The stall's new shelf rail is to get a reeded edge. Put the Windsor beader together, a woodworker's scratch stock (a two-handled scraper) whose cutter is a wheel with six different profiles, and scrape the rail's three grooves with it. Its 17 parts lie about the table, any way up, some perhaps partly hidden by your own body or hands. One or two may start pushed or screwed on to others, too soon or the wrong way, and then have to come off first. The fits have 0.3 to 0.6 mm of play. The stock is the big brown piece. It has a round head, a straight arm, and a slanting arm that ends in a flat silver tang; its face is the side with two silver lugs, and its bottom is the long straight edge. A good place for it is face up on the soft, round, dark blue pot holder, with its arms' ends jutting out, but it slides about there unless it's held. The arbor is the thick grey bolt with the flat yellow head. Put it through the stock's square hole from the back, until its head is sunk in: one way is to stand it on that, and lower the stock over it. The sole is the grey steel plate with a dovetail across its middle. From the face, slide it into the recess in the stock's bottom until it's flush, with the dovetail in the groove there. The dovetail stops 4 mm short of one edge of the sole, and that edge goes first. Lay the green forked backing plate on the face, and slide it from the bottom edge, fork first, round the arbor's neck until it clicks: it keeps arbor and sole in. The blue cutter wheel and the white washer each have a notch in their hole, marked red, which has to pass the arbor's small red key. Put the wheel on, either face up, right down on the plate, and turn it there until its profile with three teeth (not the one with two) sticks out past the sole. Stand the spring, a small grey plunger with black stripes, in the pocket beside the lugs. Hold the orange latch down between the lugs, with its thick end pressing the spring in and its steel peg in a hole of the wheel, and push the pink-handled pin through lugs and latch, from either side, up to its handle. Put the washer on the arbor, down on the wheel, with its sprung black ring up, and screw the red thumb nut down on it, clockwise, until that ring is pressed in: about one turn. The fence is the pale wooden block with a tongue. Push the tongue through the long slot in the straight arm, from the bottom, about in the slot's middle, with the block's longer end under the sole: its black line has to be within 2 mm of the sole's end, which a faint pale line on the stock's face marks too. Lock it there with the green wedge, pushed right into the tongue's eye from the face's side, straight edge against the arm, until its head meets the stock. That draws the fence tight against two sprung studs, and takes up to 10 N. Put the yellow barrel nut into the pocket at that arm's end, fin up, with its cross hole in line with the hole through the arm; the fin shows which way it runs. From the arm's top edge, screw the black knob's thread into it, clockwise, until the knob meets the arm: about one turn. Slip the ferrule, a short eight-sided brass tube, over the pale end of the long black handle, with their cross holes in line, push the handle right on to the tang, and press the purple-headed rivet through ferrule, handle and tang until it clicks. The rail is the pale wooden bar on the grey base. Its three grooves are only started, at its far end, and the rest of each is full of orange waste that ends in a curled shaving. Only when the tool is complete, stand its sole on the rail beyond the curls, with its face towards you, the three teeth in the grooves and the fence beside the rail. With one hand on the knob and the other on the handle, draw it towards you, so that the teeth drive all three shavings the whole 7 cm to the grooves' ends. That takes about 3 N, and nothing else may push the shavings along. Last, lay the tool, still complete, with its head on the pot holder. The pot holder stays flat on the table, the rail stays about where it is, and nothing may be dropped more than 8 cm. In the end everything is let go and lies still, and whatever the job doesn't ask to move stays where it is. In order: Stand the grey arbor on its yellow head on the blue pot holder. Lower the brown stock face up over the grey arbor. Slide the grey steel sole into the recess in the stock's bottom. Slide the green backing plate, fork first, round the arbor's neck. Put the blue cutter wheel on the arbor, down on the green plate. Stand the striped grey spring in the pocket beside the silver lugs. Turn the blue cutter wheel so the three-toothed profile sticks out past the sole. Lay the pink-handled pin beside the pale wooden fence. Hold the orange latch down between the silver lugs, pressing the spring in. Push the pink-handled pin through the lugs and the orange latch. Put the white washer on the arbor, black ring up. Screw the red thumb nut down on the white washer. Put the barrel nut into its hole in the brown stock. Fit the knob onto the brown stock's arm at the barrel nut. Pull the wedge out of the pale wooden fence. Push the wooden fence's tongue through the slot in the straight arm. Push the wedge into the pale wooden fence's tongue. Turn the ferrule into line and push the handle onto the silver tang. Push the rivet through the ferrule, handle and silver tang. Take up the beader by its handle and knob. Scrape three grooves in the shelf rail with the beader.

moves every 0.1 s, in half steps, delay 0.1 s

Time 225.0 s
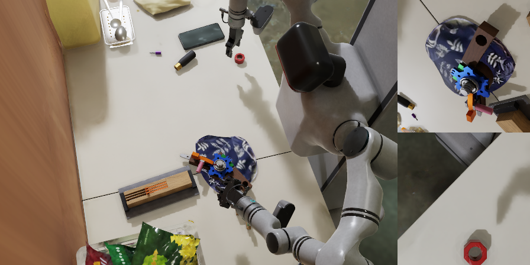C563 R533826503501600500447501415052e533691514 L516811371460564565456549425019e572716293

R497500518
R497500514
R499500514500502502500
R499498514
R503498516
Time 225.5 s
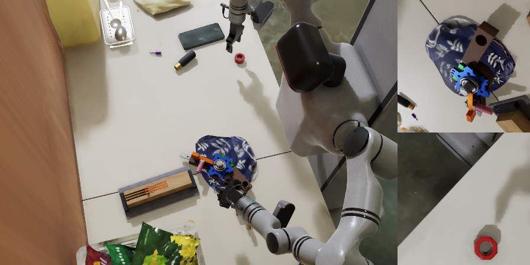C563 R533826507500600500446500416052e534691514 L516811371460564565456549425019e572716293

R501500512500502500500
R498500506
hold
hold
hold
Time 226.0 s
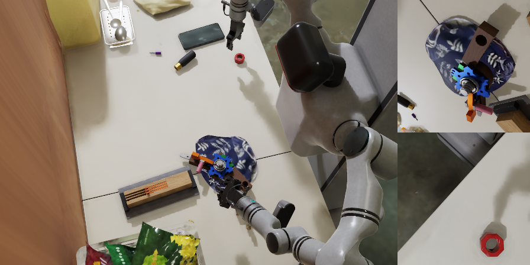C563 R533826509500600500445500416052e535692515 L516811371460564565456549425019e572716293

hold
R509522491
R521544484
R539552489
R540548493
R527538492
R520532495
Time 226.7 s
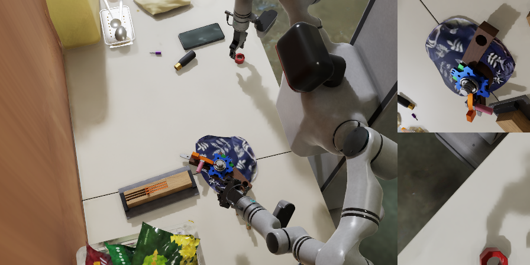C563 R538836506500600500445500416052e539702521 L516811371460564565456549425019e572716293

R512528495
R508522497
R504516498
R502516500
R500516498
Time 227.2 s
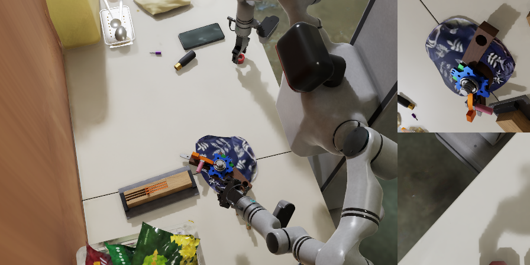C563 R539841505500600500445500416052e540709523 L516811371460564565456549425019e572716293

R502516500e490514497
R502510500e490508495
R498506496
R498508496
R500506500
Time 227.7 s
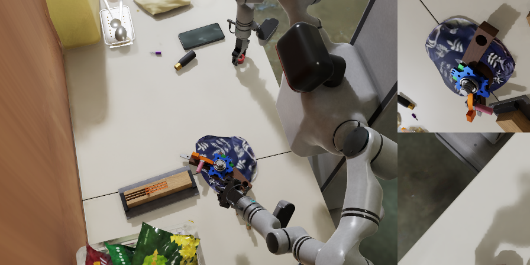C563 R539844505500600500445500416052e539711522 L516811371460564565456549425019e572716293

hold
hold
hold
R500500500500500500460
R500500500500500500460
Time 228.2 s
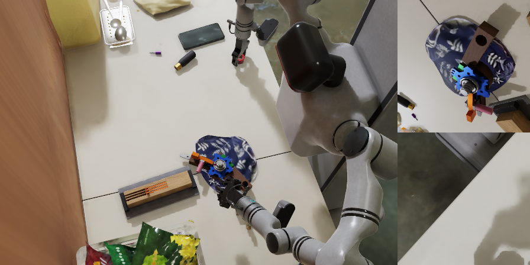C563 R539844505500600500445500416041e539712522 L516811371460564565456549425019e572716293

R500500500500500500460
R500500500500500500466
R500500500500500500465
R500500500500500500465
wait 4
R500480500 L500484500500500500521
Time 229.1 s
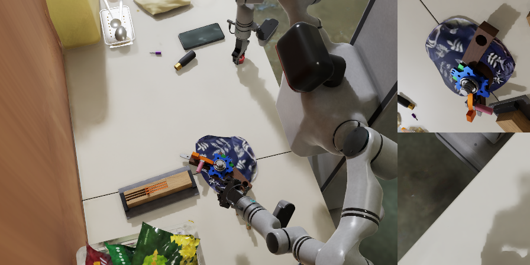C563 R539844505500600500445500416036e538710522 L516811371460564565456549425019e572715293

R500460500 L500468500500500500521
R491452485 L498462500500500500514
R484454467502504502490 L498464498
R478468445 L498480498509484483500
R476482440500504500490e460500477 L498494498520468466500e504496500
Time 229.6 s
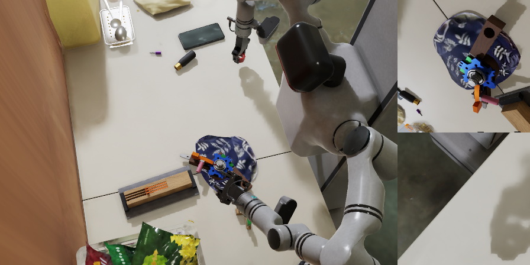C563 R537835498500600500443501418036e536705520 L516803371460564566463554425039e572710293

R475488430500504500490e452510469 L500498500523462462500e506502498
R483492453 L502502496513478479500
R484494451498500500490 L502502498516476475500
R482492443500504500490 L500500498522466466500
R478490423498504500490 L498498500523462462500
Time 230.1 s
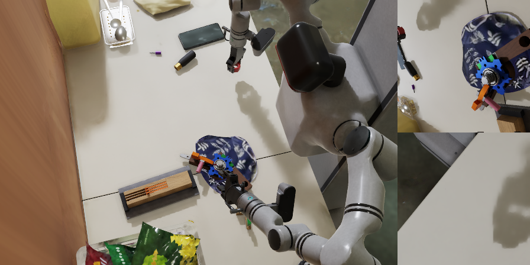C563 R532833484500600500440500420036e527706514 L516803371460564566504573432039e572709293

R488494451 L500498500514476475500
R488492451500500500490e461506463 L498498500514476477500e508504497
R484490441502504500490e452506449 L500500500522466466500e510506495
R478488423498502500490 L504502500523464462500
R486494451 L500500500514476475500
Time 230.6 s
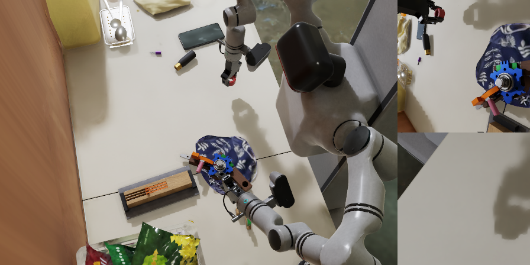C563 R528830469500600500436500423036e518709504 L517803371459564565545576453039e572708293

R489494453 L498498500514476477500
R486490443502504500490 L500500500522466466500e504502498
R482488425500504500490e461498429 L500500500523462460500
R491494453e472494446 L502502500514478477500
R490494451500500500490 L500498500514476477500
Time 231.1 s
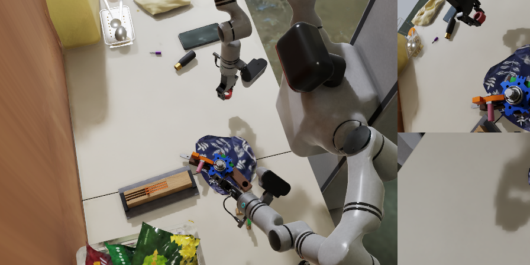C563 R524828455500600500434500425036e510711492 L516803371459564565572567480039e571708293

R490492441500504500490 L500500498521466464500
R486488425498504500490 L498500500523462462500e504502498
R493492454 L498500498514478477500e508506497
R495492452500502500490e488490447 L504502500514478475500
R492490440502504500490e487490433 L500500500520468468500
